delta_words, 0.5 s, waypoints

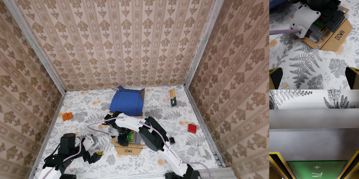R -61 870 349, 24 97 -2, 8 0 100, 82. L -230 778 258, 63 62 46, 59 -1 -80, 93. Camera 896, -1 74 67, 100 1 0

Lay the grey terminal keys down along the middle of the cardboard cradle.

R down 1 tipaway 0 open 12 L right 0 tipaway 0 open 1
